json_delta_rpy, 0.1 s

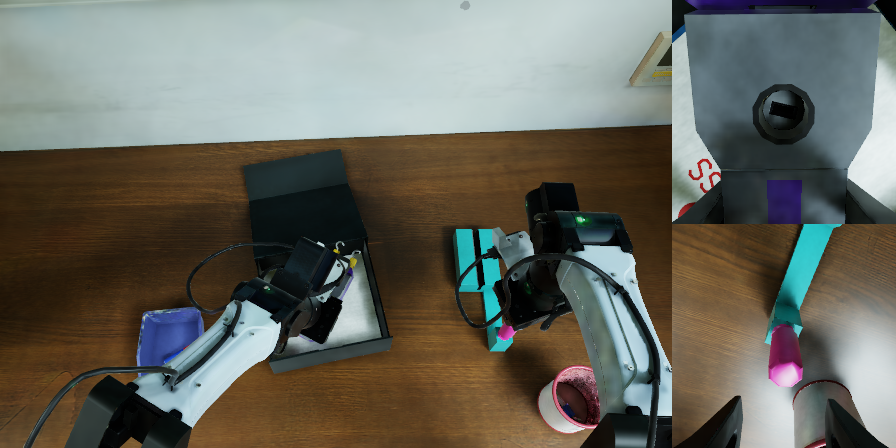R 320 -277 155, -1 -1 -100, 29 -96 1, 40. L 368 30 74, 32 -18 -93, -51 -86 0, 44. Camera 60 -7 941, 47 0 -88, -3 -100 -1

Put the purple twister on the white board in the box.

{"left": {"position": {"x": -0.7, "y": 0.1, "z": 0.1}, "rotation": {"roll": 0.2, "pitch": 0.3, "yaw": -0.1}, "grip": 0.32}}
